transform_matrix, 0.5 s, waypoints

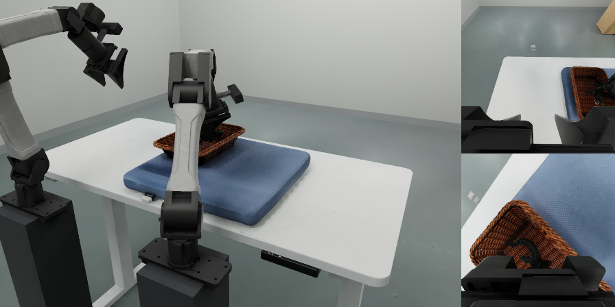R 428 -33 108, 27 -10 -96, -73 -67 -14, 28. L 336 254 263, 70 0 -71, 1 -100 0, 74. Camera -495 -631 506, 81 44 -39, 48 -88 0
right matrix: 0.629 -0.729 0.272 0.428 -0.736 -0.671 -0.097 -0.033 0.253 -0.139 -0.957 0.108; gripper: 0.028
left matrix: 0.709 0.006 0.705 0.336 0.005 -1.000 0.003 0.254 0.705 0.001 -0.709 0.263; gripper: 0.074

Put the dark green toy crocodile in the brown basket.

right matrix: 0.665 -0.710 0.232 0.420 -0.708 -0.698 -0.110 -0.028 0.240 -0.091 -0.966 0.083; gripper: 0.000
left matrix: 0.710 0.006 0.704 0.336 0.005 -1.000 0.003 0.254 0.704 0.002 -0.710 0.263
